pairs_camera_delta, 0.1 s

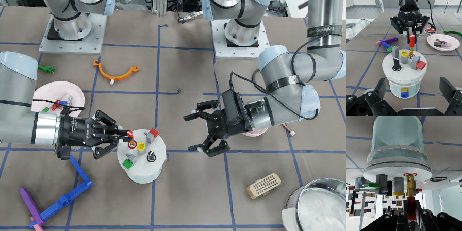R -126 56 675, 87 13 48, -14 -86 49, 15. L 35 50 679, -91 28 29, -11 -87 48, 88. Camera 801, 5 -50 -86

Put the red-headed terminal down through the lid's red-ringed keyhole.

R: position x=+0 y=+2 z=+4 rotation rx=+0.0 ry=+0.1 rz=-0.1 grip=-15
